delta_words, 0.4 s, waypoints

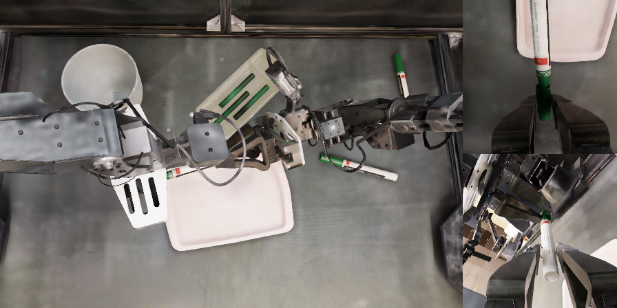R -11 575 138, -95 -4 -31, -21 82 54, 13. L -116 571 105, 2 100 0, 28 0 -96, 13. Camera 703, 1 97 25, 100 -1 0

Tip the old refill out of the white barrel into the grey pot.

R right 0 tipaway 0 close 13 L left 37 down 35 near 40 cw 1 tipright 1 close 13
